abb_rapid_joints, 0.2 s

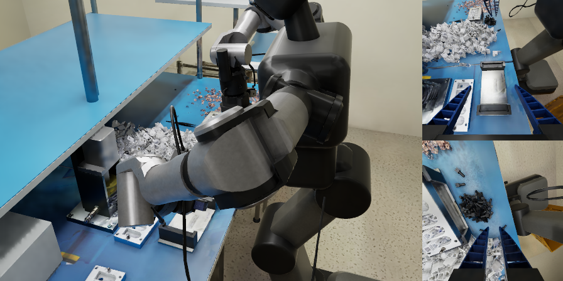R joints 101 -145 -99 -138 -87 75 100, 197 -190 71, -16 -5 -99, -93 33 13, 23. L joints -21 104 -47 -111 -29 -54 23, 238 240 111, -5 -74 -67, -100 7 0, 102. Camera -49 917 755, 26 -81 -54, -95 -30 0
T_ROB_R: MoveAbsJ [101.0,-144.8,-98.8,-137.9,-87.0,75.4,100.5], vmax, fine, tool0;
T_ROB_R: g_MoveTo 22.6;
T_ROB_L: MoveAbsJ [-20.7,103.8,-46.6,-110.8,-29.2,-53.6,22.9], vmax, fine, tool0;
T_ROB_L: g_MoveTo 102.0;

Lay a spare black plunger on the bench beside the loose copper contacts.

T_ROB_R: MoveAbsJ [99.9,-151.6,-96.6,-135.8,-86.4,74.6,120.0], vmax, fine, tool0;
T_ROB_R: g_MoveTo 23.6;
T_ROB_L: g_MoveTo 102.1;
